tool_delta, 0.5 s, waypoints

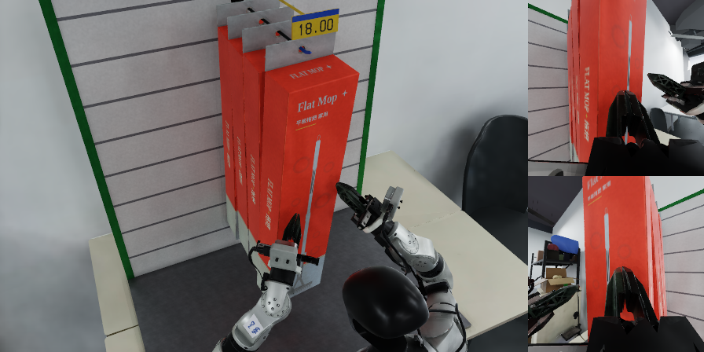R 138 603 745, -70 -61 37, 46 1 89, 0. L 44 637 689, 27 -51 81, 96 8 -26, 0. Camera 1104, -2 61 79, 100 3 0

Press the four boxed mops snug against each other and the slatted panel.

R474509522487498489500 L505483551516513502500
